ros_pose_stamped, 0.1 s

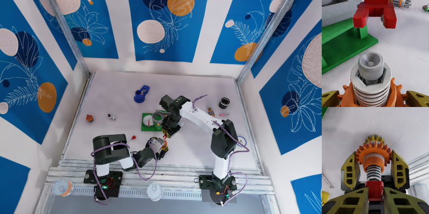R 217 -23 134, -25 24 -94, -69 -72 0, 12. L 191 3 44, 71 -61 -35, -65 -76 0, 64. Camera -165 18 991, 55 0 -84, 4 -100 3
right_pose: {position: {x: 0.2172, y: -0.0234, z: 0.1342}, orientation: {x: -0.913, y: 0.367, z: 0.166, w: 0.065}}
right_gripper: {position: 0.0124}
left_pose: {position: {x: 0.1914, y: 0.0028, z: 0.0437}, orientation: {x: 0.769, y: -0.286, z: 0.535, w: 0.201}}
left_gripper: {position: 0.0639}

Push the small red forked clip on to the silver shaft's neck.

right_pose: {position: {x: 0.2167, y: -0.0227, z: 0.1207}, orientation: {x: -0.912, y: 0.375, z: 0.157, w: 0.061}}
right_gripper: {position: 0.0000}
left_pose: {position: {x: 0.1912, y: 0.0038, z: 0.0437}, orientation: {x: 0.771, y: -0.283, z: 0.535, w: 0.198}}
left_gripper: {position: 0.0512}
